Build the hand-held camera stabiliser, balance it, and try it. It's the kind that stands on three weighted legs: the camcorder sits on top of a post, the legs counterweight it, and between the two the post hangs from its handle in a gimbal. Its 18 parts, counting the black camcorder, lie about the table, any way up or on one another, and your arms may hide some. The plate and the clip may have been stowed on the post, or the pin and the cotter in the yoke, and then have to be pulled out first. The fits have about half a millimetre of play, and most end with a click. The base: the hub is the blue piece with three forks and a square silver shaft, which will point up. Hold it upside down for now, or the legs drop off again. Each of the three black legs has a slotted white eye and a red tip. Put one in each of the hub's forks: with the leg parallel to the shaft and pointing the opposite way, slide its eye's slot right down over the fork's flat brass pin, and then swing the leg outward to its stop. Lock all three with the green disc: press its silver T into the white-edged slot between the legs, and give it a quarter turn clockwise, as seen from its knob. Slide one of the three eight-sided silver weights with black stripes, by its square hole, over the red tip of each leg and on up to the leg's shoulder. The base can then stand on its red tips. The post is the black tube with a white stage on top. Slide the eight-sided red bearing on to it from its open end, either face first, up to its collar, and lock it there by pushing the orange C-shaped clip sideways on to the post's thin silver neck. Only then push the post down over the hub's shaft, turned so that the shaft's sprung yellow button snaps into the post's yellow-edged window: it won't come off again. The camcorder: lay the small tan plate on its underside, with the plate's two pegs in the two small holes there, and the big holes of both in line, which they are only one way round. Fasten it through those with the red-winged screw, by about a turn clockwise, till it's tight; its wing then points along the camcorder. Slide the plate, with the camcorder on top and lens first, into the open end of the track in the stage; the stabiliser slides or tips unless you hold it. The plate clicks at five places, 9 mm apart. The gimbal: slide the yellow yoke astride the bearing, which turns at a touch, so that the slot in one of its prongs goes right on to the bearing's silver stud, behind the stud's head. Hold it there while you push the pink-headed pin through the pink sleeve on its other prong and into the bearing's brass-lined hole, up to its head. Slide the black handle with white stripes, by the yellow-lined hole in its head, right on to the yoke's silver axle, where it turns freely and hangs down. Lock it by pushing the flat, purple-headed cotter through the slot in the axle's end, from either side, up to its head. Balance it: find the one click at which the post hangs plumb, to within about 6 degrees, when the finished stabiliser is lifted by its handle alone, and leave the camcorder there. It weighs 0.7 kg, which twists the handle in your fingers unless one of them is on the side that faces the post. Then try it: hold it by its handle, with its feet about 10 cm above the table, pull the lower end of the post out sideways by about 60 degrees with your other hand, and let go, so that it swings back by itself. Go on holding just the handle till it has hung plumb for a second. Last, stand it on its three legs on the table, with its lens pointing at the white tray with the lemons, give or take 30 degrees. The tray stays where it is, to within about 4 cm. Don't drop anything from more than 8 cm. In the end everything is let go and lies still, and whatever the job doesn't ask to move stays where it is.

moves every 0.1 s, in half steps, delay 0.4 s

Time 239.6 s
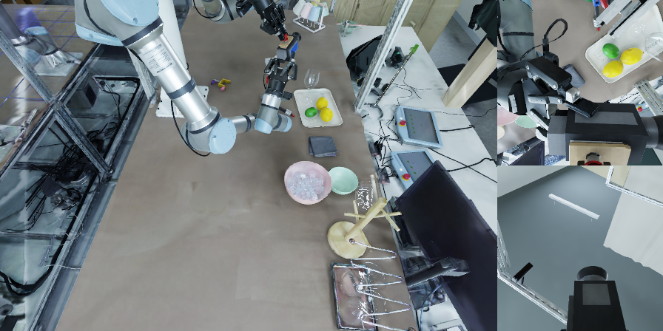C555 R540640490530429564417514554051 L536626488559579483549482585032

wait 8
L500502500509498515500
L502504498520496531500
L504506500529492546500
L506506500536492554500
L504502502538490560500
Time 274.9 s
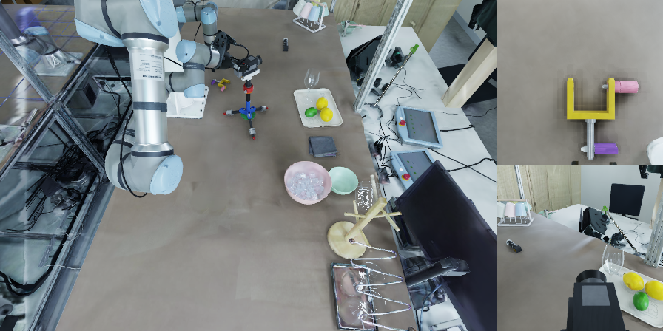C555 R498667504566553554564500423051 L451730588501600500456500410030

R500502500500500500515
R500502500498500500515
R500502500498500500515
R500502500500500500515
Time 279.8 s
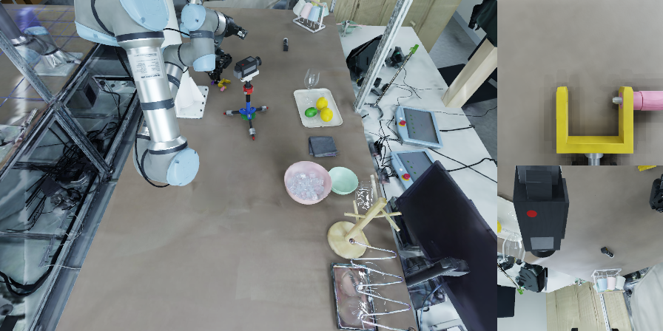C555 R496636517547551572426479563032 L453750587501600500455500410030

R500502500502504504500
hold
hold
hold
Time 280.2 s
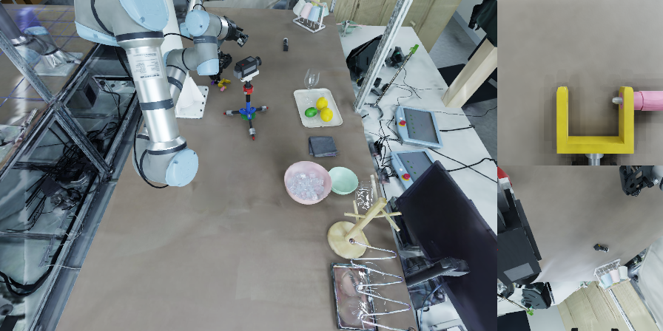C555 R497639518545550574440456567032 L453750587501600500455500410030

hold
hold
hold
hold
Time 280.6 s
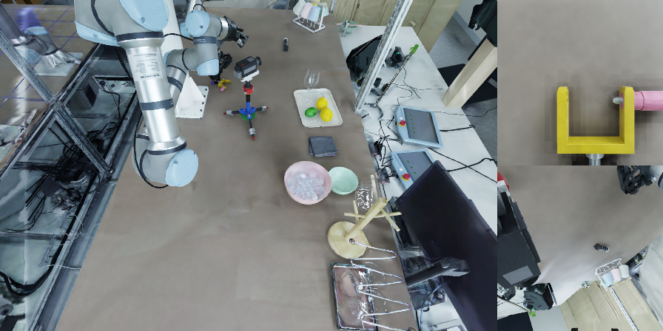C555 R497639518546550573441455567032 L453750587501600500456500410030

hold
L500500500500500500470
L500500500500500500470
L500500500500500500470
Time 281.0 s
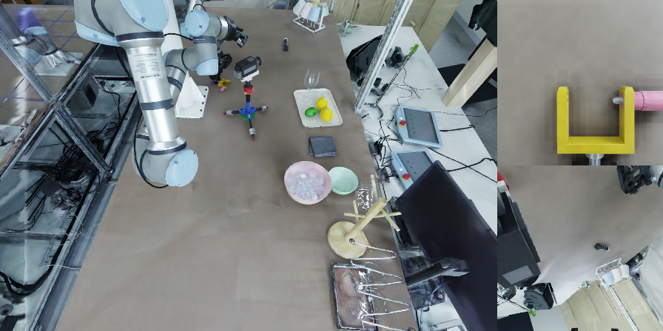C555 R497639518546550573441456568032 L453750587501600500456500410030

hold
L500500500500500500477
L500500500500500500490
L500500500500500500490
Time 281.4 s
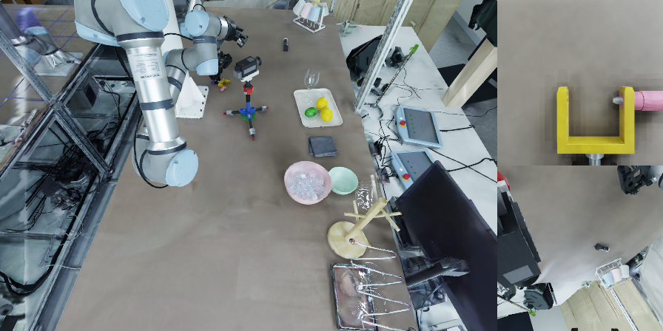C555 R497639518546550573441456568032 L453750587501600500456500410023

L500500500500500500490
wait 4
L500474500
L500450500
L511416489496516496490
L521390479492530493490
L540374461485558485490
L557366446479582477490
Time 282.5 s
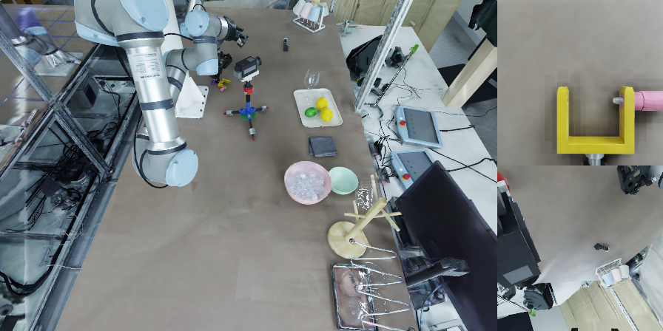C555 R497639518546550573441456567032 L453749587501600500456501410010

L570364433476602469490
L579364425476614463490
L583362421479620455490
L587362416481622449490
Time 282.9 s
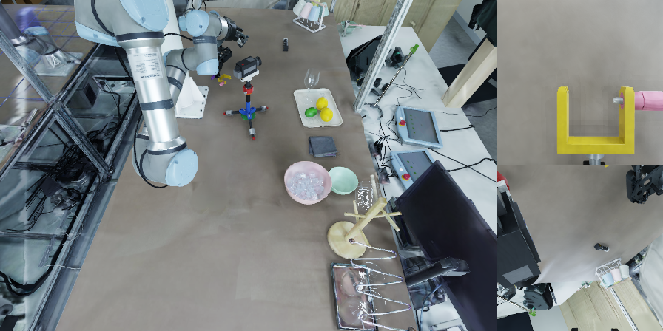C555 R497639518546550573441456567032 L456736584504600495442499419010

L587358414484620443490
L589358414488620437490
L589354414492616432490
L589354414495614428490
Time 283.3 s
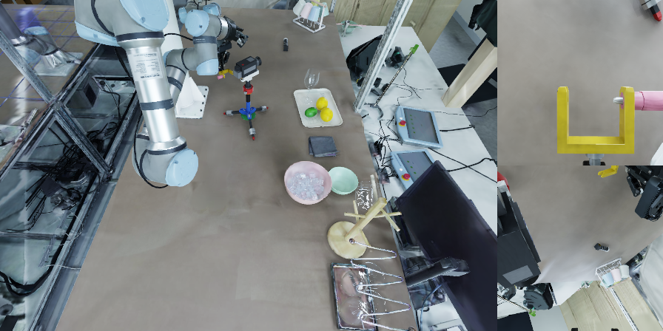C555 R497639518546550573441456567032 L466720575514597481411504455010

L589352414499610422490
L589350416503608418490
L589350416508604413490
L589348416510600409490
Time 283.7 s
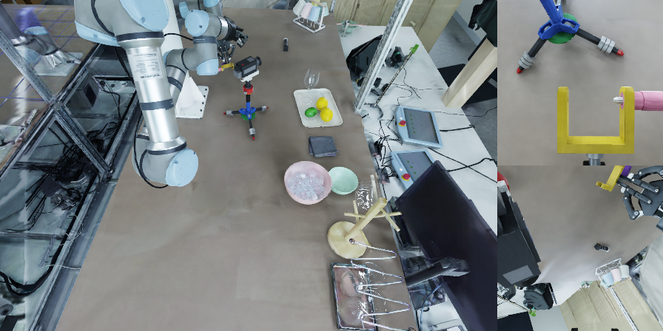C555 R497639518546550573441456567032 L476704565525591466404528502010

L589348414516596405490
L589348414518592401490
L589348414523586396490
L589350416525582394490
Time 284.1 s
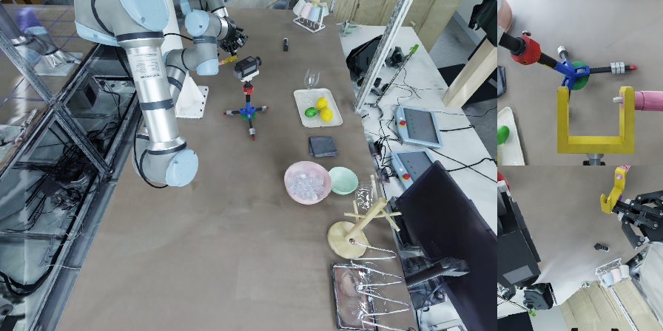C555 R497639518546550573441456567032 L487687555537581453429557542010

L589352416529574392490
L587354418531568392490
L579366427532558400490
L572378433530548408490
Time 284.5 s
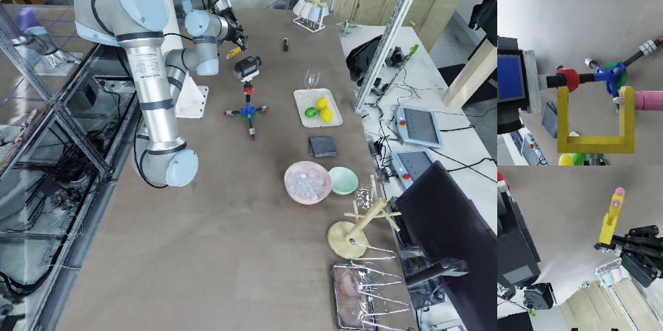C555 R497639518546550573441456567032 L498669545547567442478572566010

L551412453522534432490
L534440470515520455490
L519466483508510475490
L509482491503504488490
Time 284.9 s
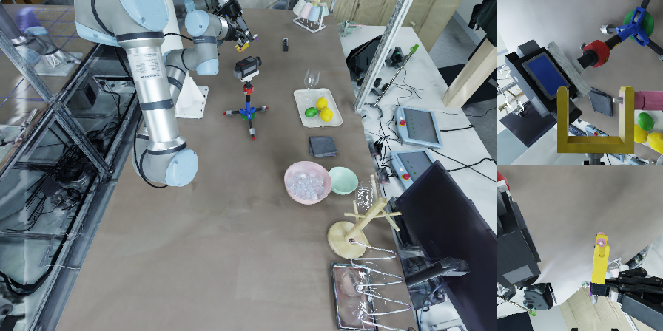C555 R497639518546550573441456567032 L508652535556552435528562574010

L506490496502502494490
L504494498
L502496498
hold
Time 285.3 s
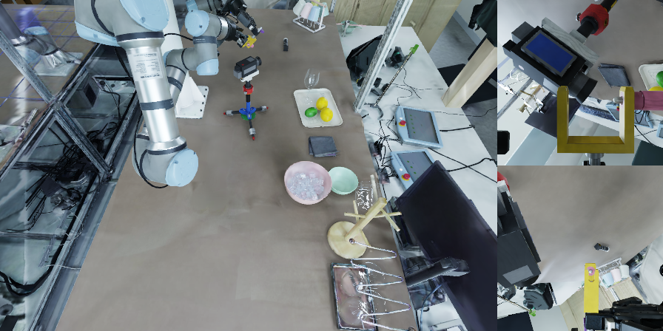C555 R497639518546550573441456567032 L512645532559545433544550574010

hold
hold
hold
hold
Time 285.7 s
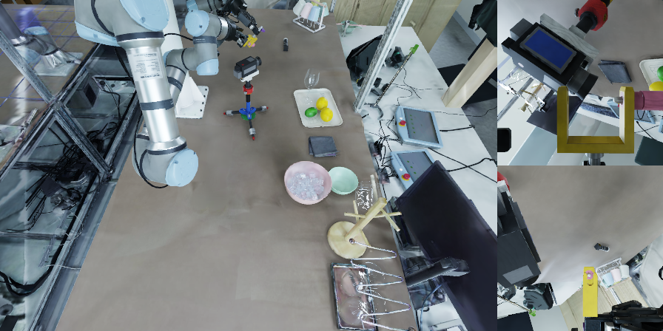C555 R497639518546550573441456567032 L512644531560545433546549574010

R507516516
R514530529502498500500
R519542541
R521546549
R523542547
R523536543
R521530539
R520524537
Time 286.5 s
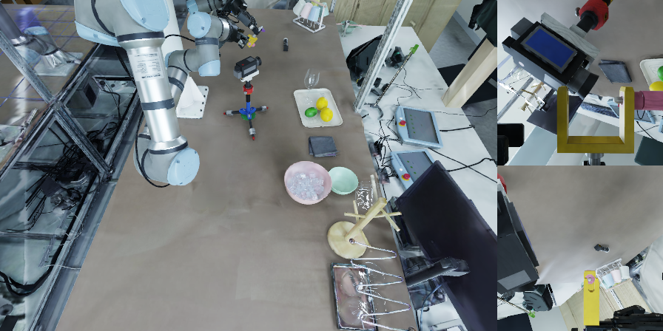C555 R498642520546550573441456567032 L512644531560545433545550574010

R516518527
R511510519
R507506512
R503502508
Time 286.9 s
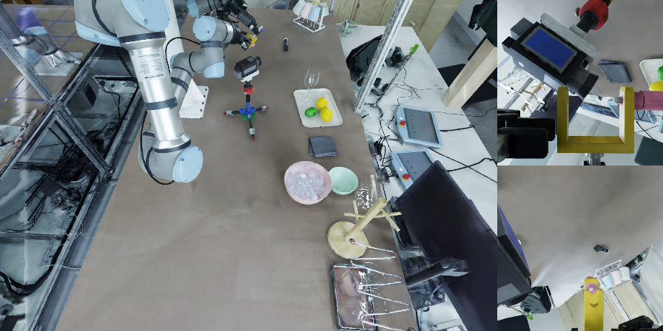C555 R501647526545550574440455567032 L512645531560545433545550574010

R500500504
hold
hold
hold
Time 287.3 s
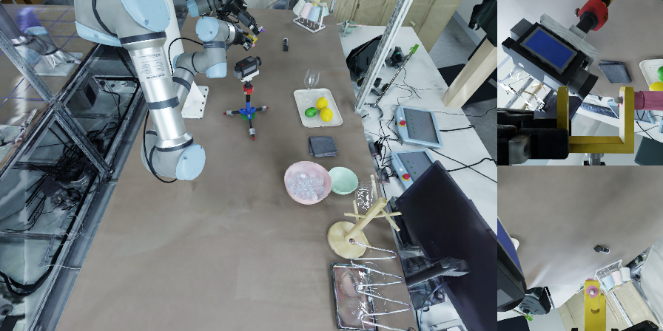C555 R502649528545550574440455567032 L512645531560545433545550574010

hold
R500500500500500500468
R500500500500500500468
R500500500500500500468
hold
R500500500500500500481
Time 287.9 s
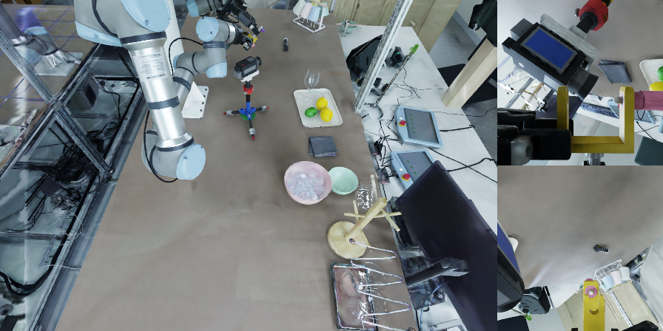C555 R502649529545550574440455567032 L512645531560545433545550574010

R500500500500500500481
R500500500500500500481
hold
hold
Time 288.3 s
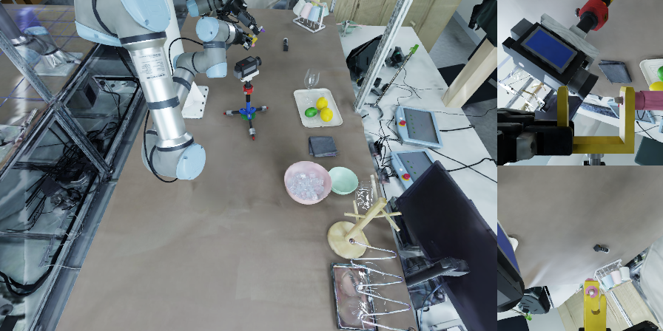C555 R502649529545550574440455567018 L512645531560545433545550574010

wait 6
L500500500500500500520
L500500500500500500520
L500500500500500500520
L500500500500500500520
L500500500500500500518
hold
hold
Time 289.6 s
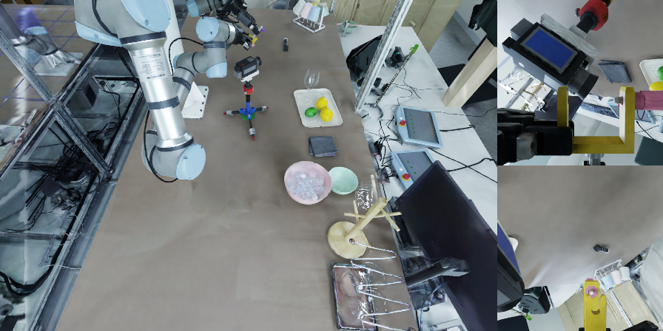C555 R502649529545550574440455567018 L512645531560545433545550574011

hold
hold
hold
hold
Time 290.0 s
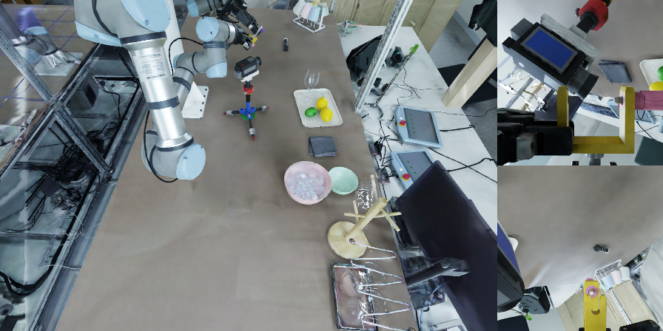C555 R502649529545550574440455567018 L512644531560545433545550574030

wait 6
L487490515
L474480530
L453466553
L438456570
L427460577496500506500
L421468579491498513500
L424498565480496529500
L429528549471492544500
L443574520456488565500
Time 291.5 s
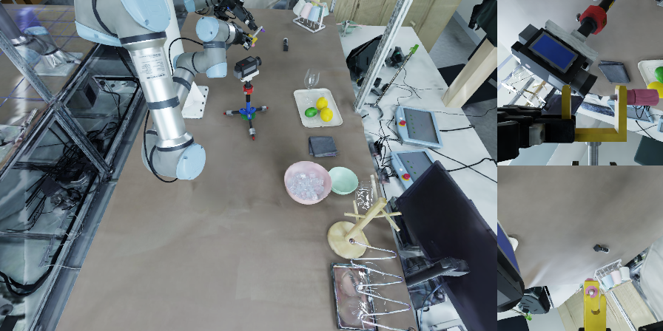C555 R502649529545550574440455567018 L506640538560545433545550574030

L453614493445486582500
R493486488497488484490 L460644476436484594500
R484470477494478468490 L466664466432484603500
R467460460490464445490 L464670468431482607500
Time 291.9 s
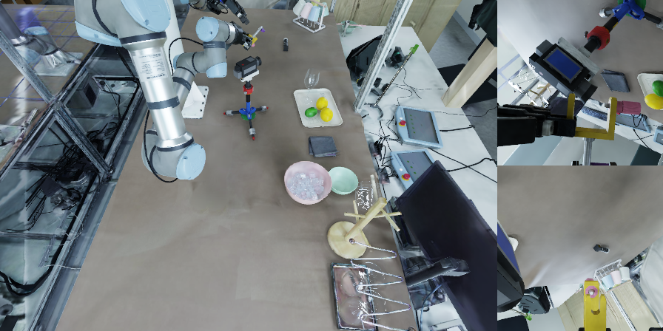C555 R502649529545550574440455567018 L498641545555546430536562569030

R452452447489452427490 L462668474429482607500
R425462431486448411490 L461652482436484598500
R401472418486444403490 L463636488442486590500
R376494410487448399490 L470598494458490565500
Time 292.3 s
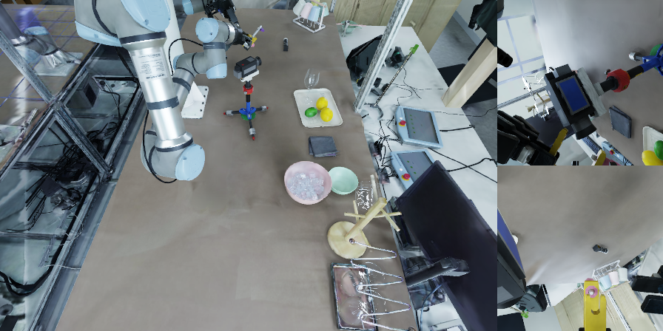C555 R501647527545547576433461564018 L492658541542545421502587550030

R361510403489452396490 L480564497473494542500
R360540407489458394490 L488538501485498523500
R364562413491462392490 L494520500493500512500
R394600435491468390490 L496512502496500506500
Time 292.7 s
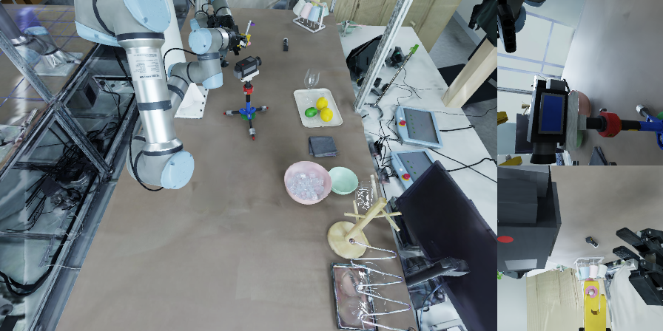C555 R492643519542536583412494547018 L488675539531537412463590524030

R421632455493472390490 L498506502
R463652484493478398490
R495664508496484408490
R518652525497488424490
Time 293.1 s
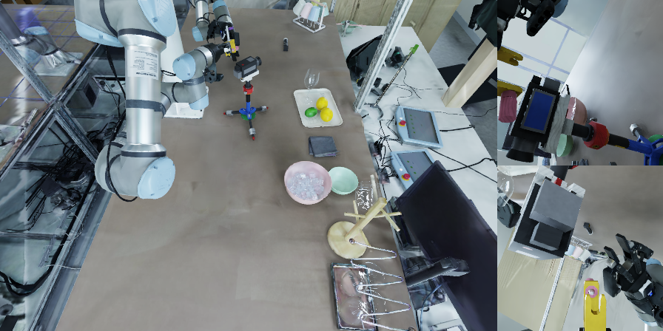C555 R475649509539521590412536530018 L487680539528534410454587518030

R530636534498492438490
R526596528499496458490
R521560519500498474490
R513532511501500486490
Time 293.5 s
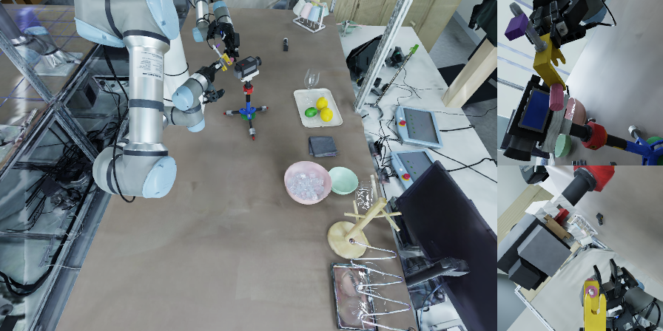C555 R471667507536507593432570521018 L487680539528534410453587518030

R508516505499500492490
R504506502
hold
hold
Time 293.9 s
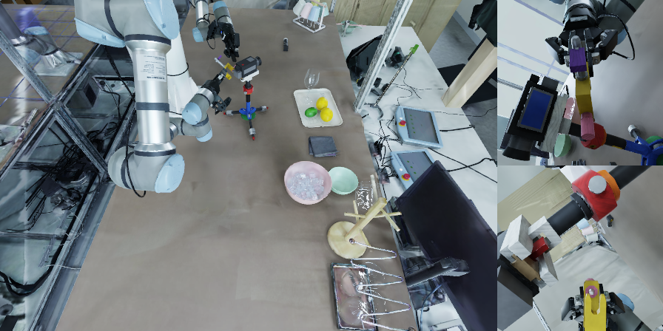C555 R473678510535502594443580520018 L487680539528534410454587518030

hold
hold
hold
L499506478
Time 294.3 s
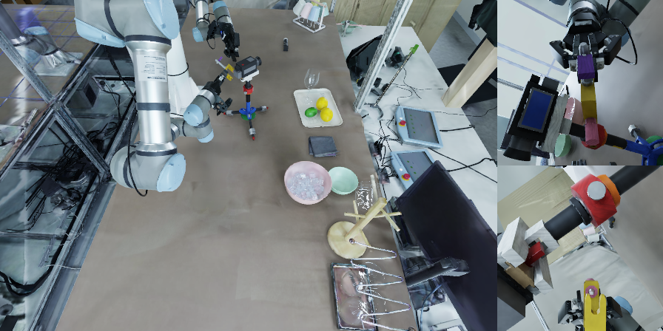C555 R474680511535501594445582519018 L487680539528534410454587518030

L497510456
L498516438
L499520430
L502520434
L506520439
L509518447
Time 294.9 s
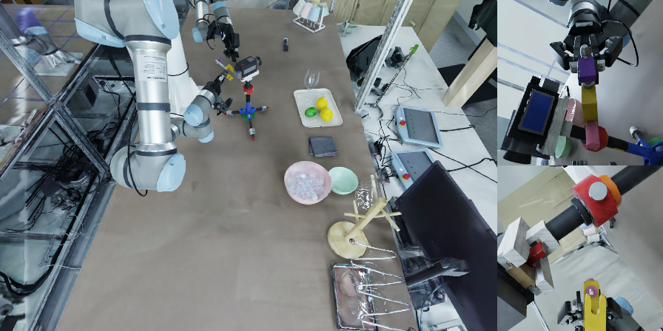C555 R474679511535501594446582520018 L486680536528533410454587518030

L511518453
L510514465
L507510478
L505508488
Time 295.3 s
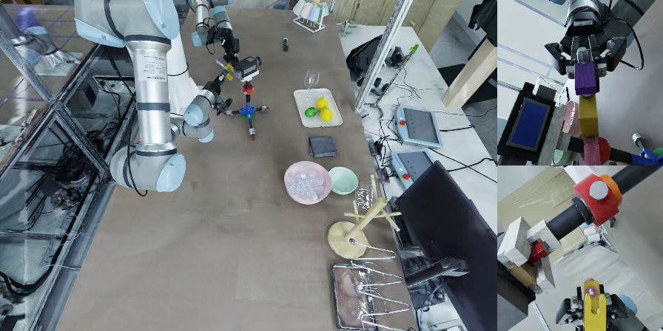C555 R474679511535501594445581520018 L487682528528533410454587518030

L504504494
L504504498
L504502498
L504502500
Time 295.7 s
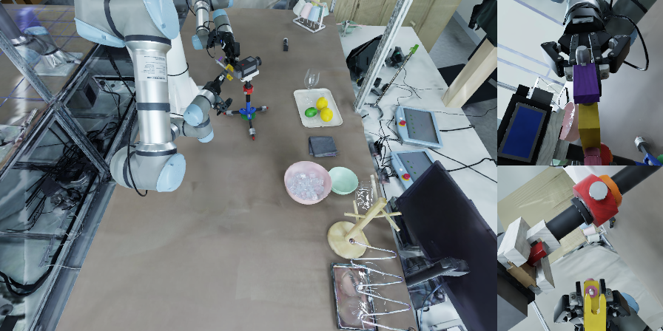C555 R474679511535501594445581520018 L487684524528533410454587518030

hold
hold
hold
hold
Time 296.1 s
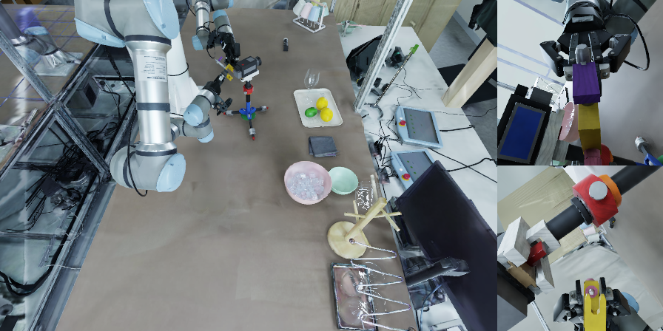C555 R474679511535501594445581519018 L488684524528534410454587518030

hold
L498500500500500500470
L498500500500500500470
L498500500500500500471
hold
L498500500500500500478
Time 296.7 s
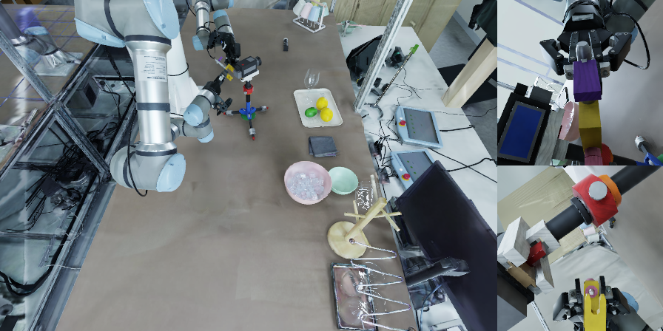C555 R474679511535501594445582519018 L488684524528534410454587518030

L498500500500500500484
L498500500500500500484
L500500500500500500484
hold
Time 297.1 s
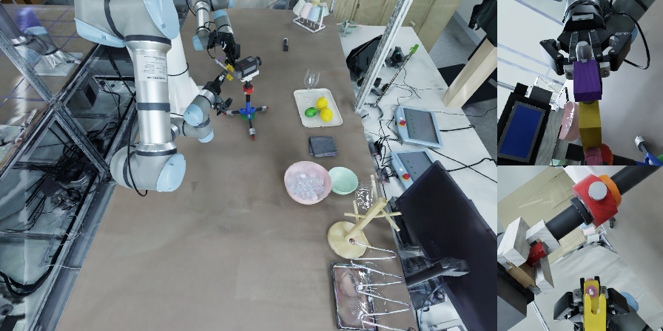C555 R474679511535501594445582519018 L488684524528534410454587518016

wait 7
L500500502
L502500504
L503500508
L505500510
L505500514
L507500518
L509500521
L510500523
L512500527
L512500527
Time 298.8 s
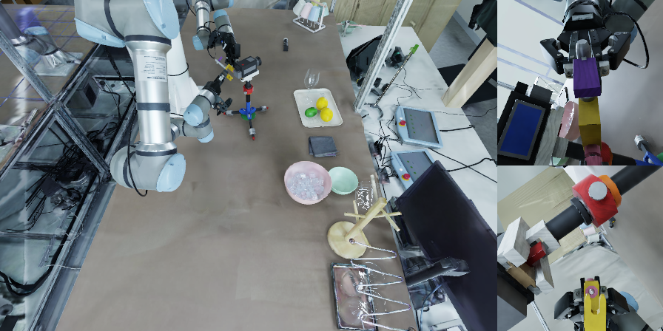C555 R474679511535501593445582519018 L488684525528534410454587518016

L512500529
L512500529
L510500525
L510498523
